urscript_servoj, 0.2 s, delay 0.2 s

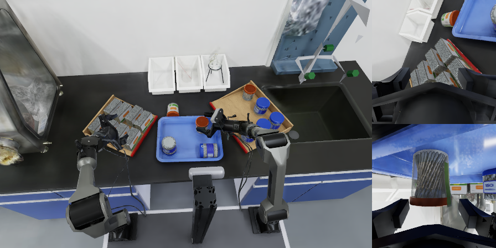R joints 7 124 -68 -76 -51 42, 458 -72 90, 44 82 -36, -88 48 0, 83. L joints 19 78 -48 -63 35 -43, 371 306 212, 78 -27 -57, -63 -38 -68, 84. Camera -174 33 1032, 55 -2 -83, -5 -100 -1
servoj([0.1218, 2.1632, -1.1833, -1.3259, -0.8985, 0.7325]) # right
rq_move(6) # right
servoj([0.3276, 1.3590, -0.8435, -1.0964, 0.6088, -0.7487]) # left
rq_move(2) # left

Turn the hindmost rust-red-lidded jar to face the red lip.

servoj([0.1361, 2.0722, -1.1663, -1.1529, -0.8853, 0.7007]) # right
rq_move(1) # right
rq_move(1) # left
